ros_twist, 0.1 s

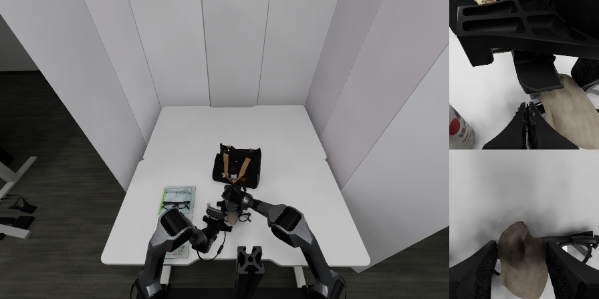R 344 14 43, 17 -3 -99, -15 -99 0, 51. L 323 59 31, 79 -36 -50, -40 -91 3, 0. Camera -126 27 973, 69 2 -72, 1 -100 -2

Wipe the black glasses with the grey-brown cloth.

right_twist: {linear: {x: 0.006, y: 0.026, z: -0.004}, angular: {x: 0.00, y: 0.00, z: 0.00}}
right_gripper: {position: 0.041}
left_twist: {linear: {x: 0.002, y: 0.005, z: 0.000}, angular: {x: 0.00, y: 0.00, z: 0.00}}
left_gripper: {position: 0.000}
